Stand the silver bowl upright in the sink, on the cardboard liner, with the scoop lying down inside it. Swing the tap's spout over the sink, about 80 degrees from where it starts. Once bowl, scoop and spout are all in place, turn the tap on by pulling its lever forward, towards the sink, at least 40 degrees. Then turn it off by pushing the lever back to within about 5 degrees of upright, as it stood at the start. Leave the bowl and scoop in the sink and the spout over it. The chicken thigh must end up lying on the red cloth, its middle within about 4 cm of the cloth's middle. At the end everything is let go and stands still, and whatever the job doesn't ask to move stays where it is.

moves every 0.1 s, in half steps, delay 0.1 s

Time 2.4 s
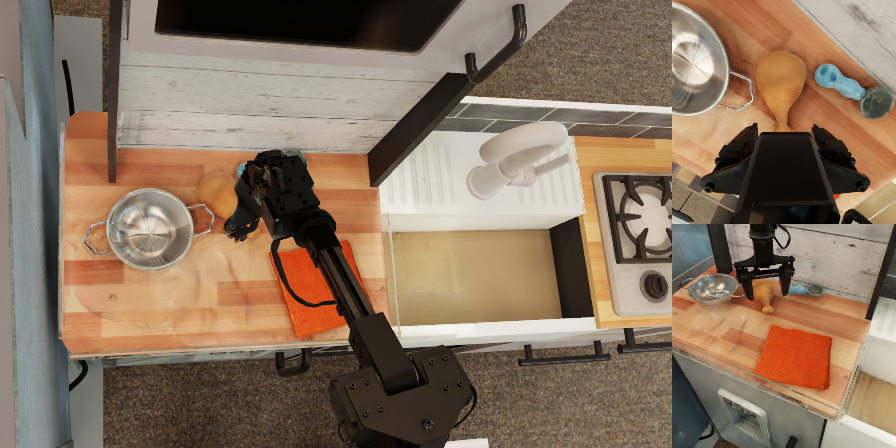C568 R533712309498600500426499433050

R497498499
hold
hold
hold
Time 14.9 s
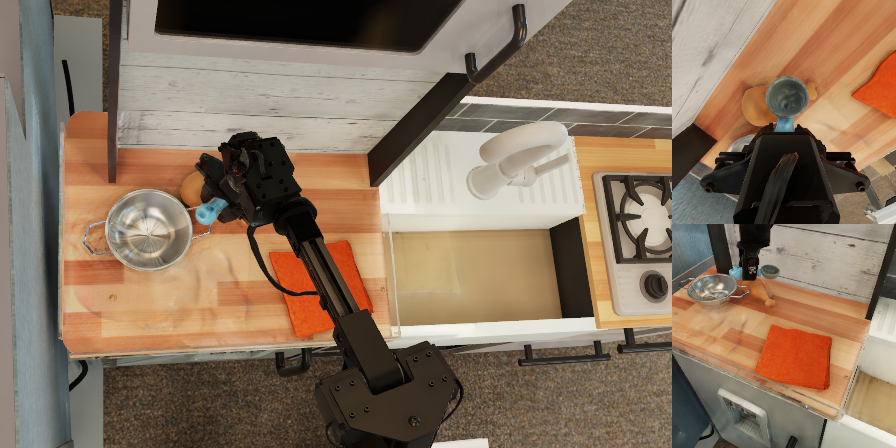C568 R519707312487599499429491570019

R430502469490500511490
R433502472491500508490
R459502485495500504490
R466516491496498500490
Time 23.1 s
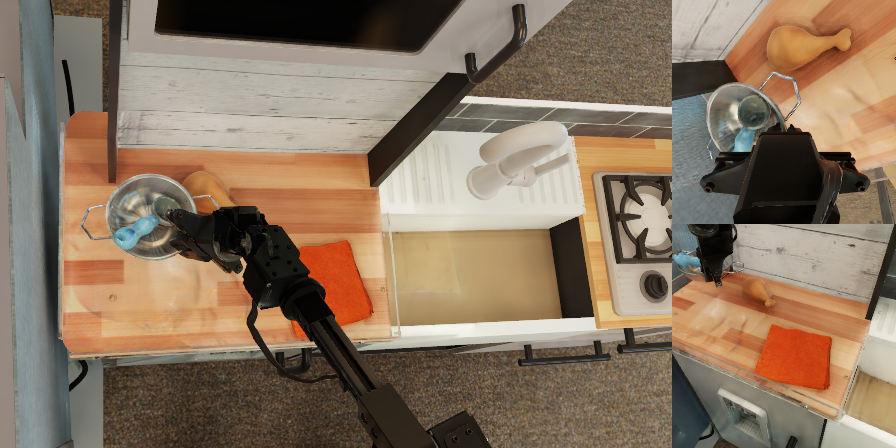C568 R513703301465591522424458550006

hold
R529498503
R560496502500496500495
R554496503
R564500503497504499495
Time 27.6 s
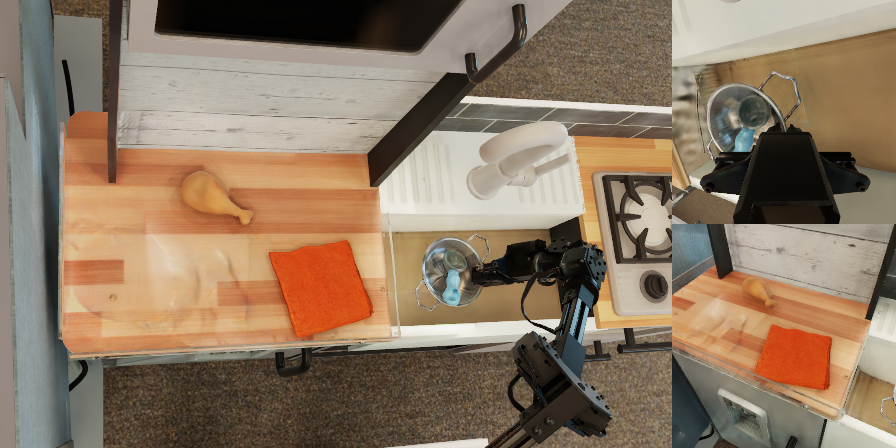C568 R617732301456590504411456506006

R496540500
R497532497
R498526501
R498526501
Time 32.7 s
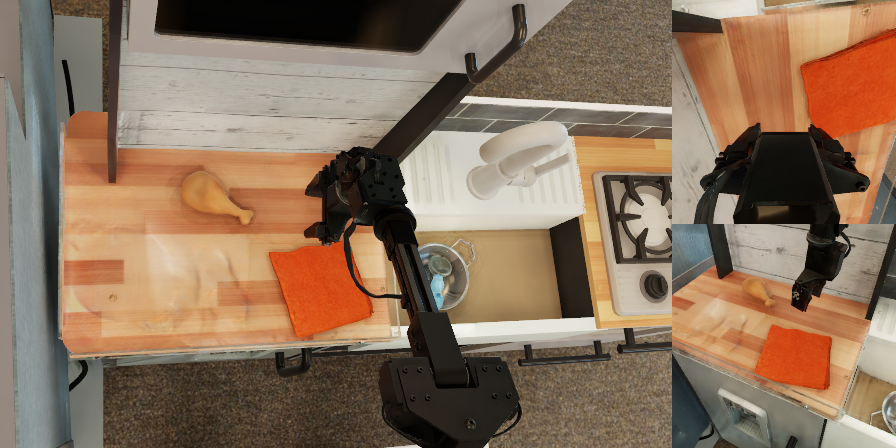C568 R552710315491600500510501599047

R444492502500518496500
R435494502497532493500
R451494504498520496500
R453500496497514497500
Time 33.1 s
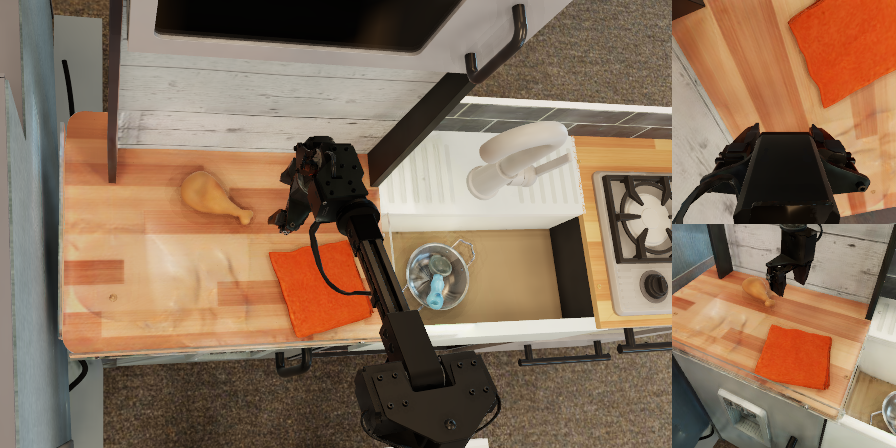C568 R541708316495600503523498597047

R457502497496522495500
R459500500496520495500
R464502498496514495500
R471506499497510497500
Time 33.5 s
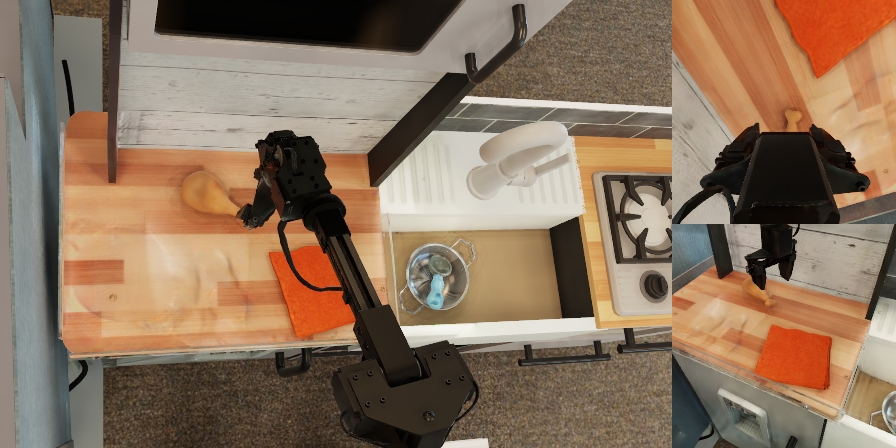C568 R534709317498600502537499593047

R480510498497510497500
R486508497497508497500
R488506497497508499500
R488506498497508499500
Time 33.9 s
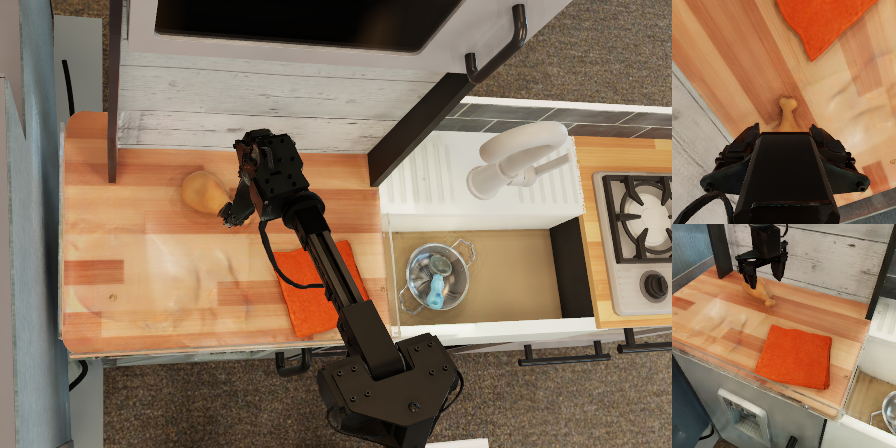C568 R531710317499600502542499591047

R488506498497508497500
R488506498497508497500
R495504498
R497500497
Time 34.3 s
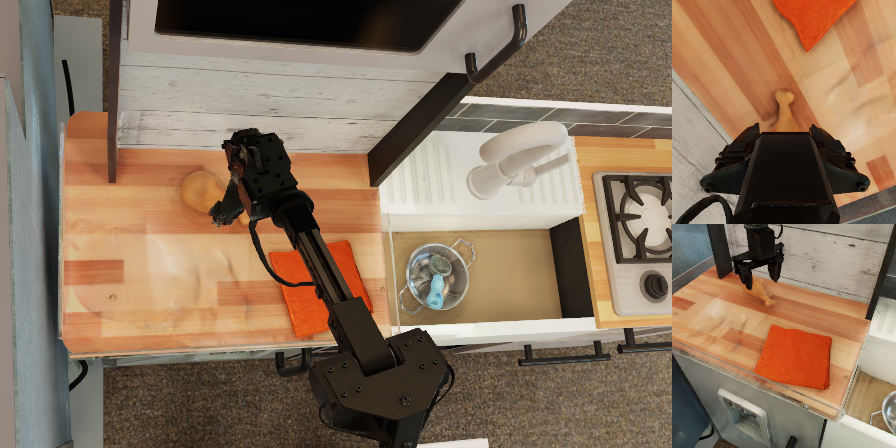C568 R528712317499600501544499590047

hold
hold
hold
hold
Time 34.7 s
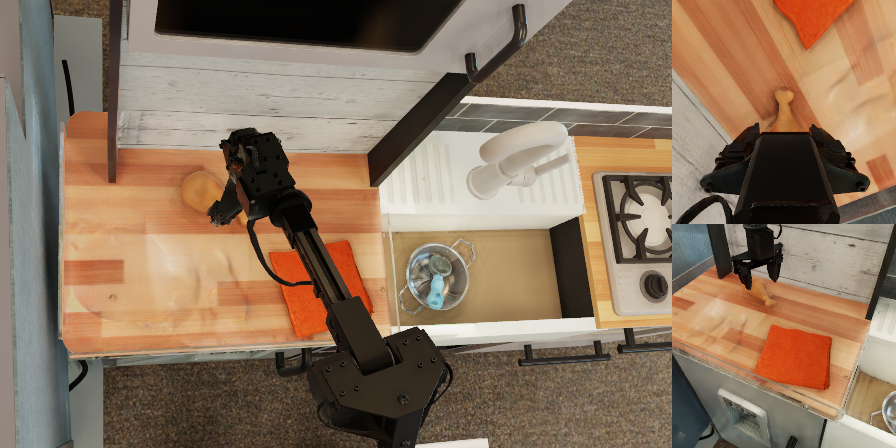C568 R528712317500600501545500589047

hold
hold
hold
R501520497
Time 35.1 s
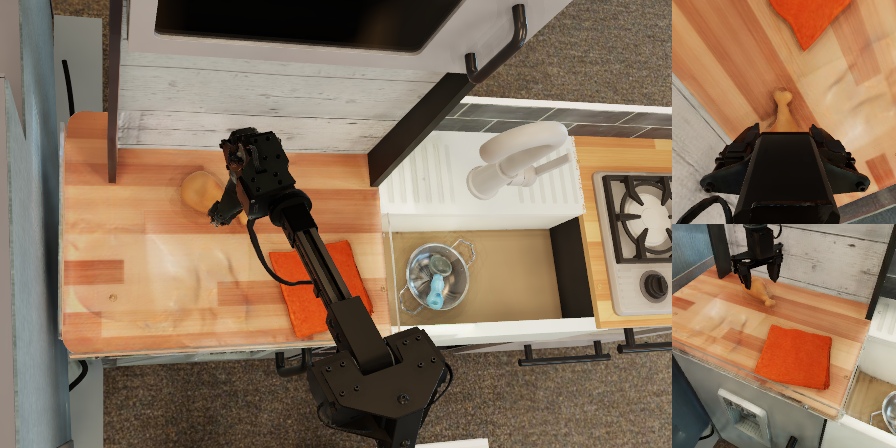C568 R528711317500600500545500589047

R500538496
R497544497
R496544500
R493532503
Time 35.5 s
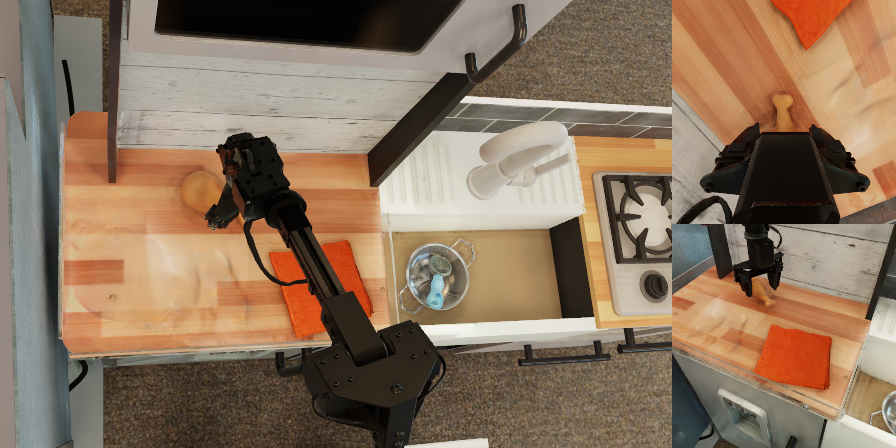C568 R528718317500600500545500589047

R492520506
R494510502503500501460
R495500504505500502460
R498500505503500501464
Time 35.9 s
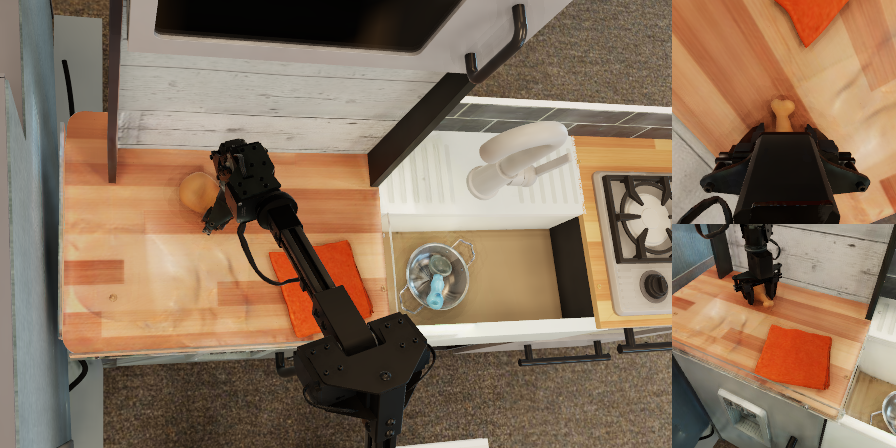C568 R527721317501600498545501589037

R497498503503500501464
R499498503503500501464
R501482502
R503466501
R504446498
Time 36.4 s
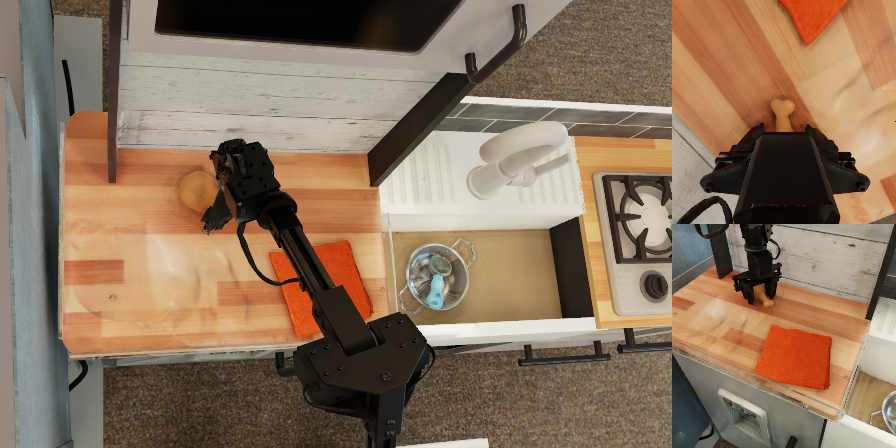C568 R527720317501600498545501589037

R506426498
R505446502
R502474504
R503490501
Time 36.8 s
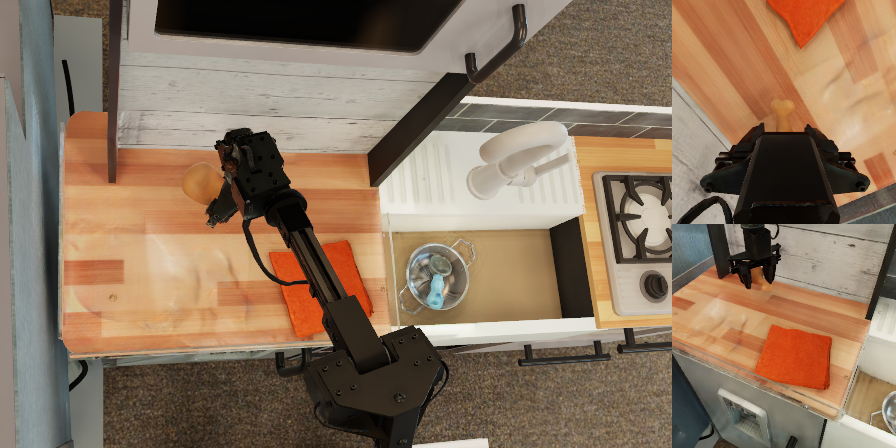C568 R527712317500600499545501589037

R503492501
R502492499
R502492499
R503494501
R500494500
R500496500
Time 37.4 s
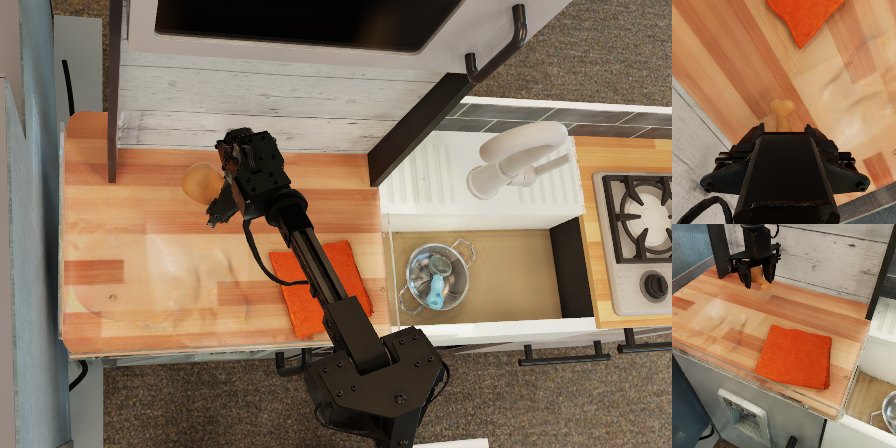C568 R528711316500600499545501589037

hold
hold
hold
R525502483
R551506467
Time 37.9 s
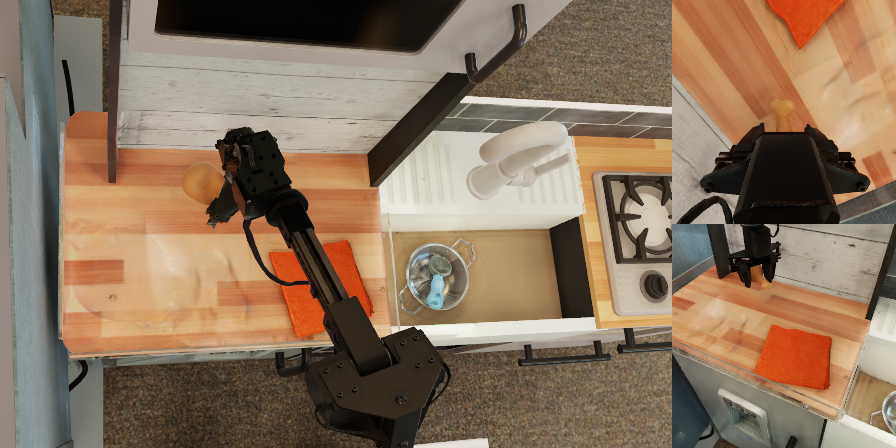C568 R528711315500600499545501589037

R538504477
R543504479
R554506468
R558506462
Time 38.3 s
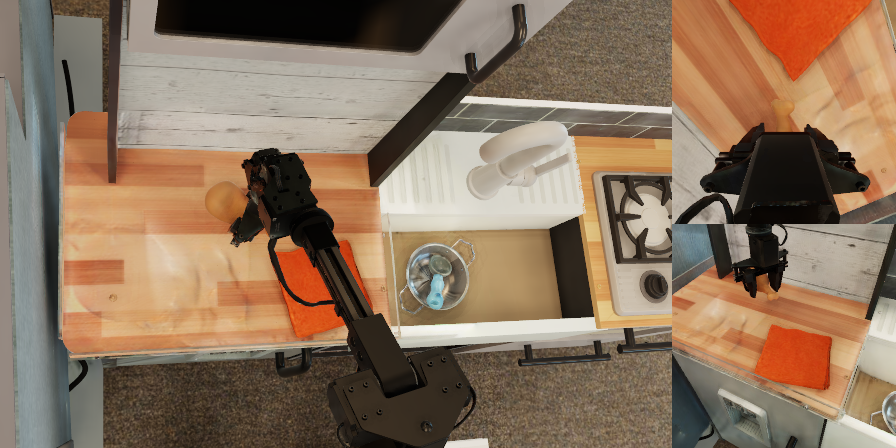C568 R537712309501600498545501589037

R561504465
R562506462
R555506465
R556506467
